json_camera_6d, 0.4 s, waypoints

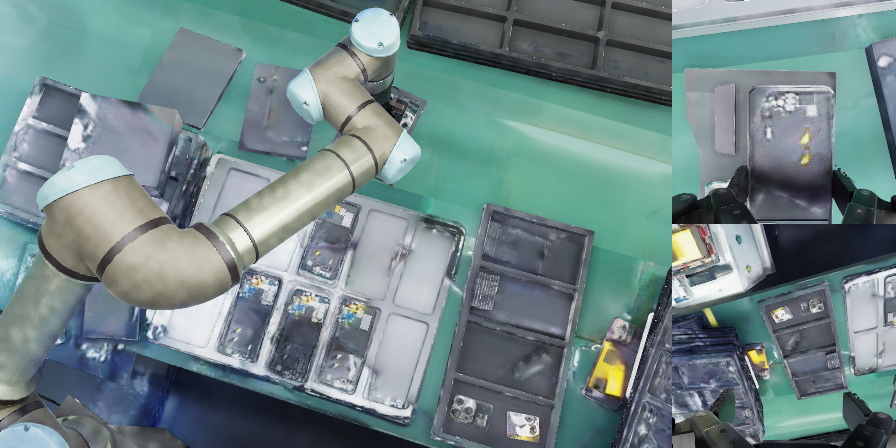R 249 334 905, 27 -13 95, -83 -54 16, 88. L 60 -206 1444, 0 27 96, -90 -41 11, 69. Camera 1383, 0 -27 -96
{"right": {"position": [0.249, 0.334, 0.905], "rotation": [-0.492, 0.833, 0.253, -0.828, -0.538, 0.158], "gripper": 0.088}, "left": {"position": [0.060, -0.206, 1.444], "rotation": [-0.430, 0.870, -0.243, -0.903, -0.414, 0.115], "gripper": 0.069}}

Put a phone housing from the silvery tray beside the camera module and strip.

{"right": {"position": [0.249, 0.334, 0.905], "rotation": [-0.492, 0.833, 0.253, -0.828, -0.538, 0.158], "gripper": 0.088}, "left": {"position": [0.060, -0.205, 1.449], "rotation": [-0.430, 0.869, -0.245, -0.903, -0.415, 0.112], "gripper": 0.067}}
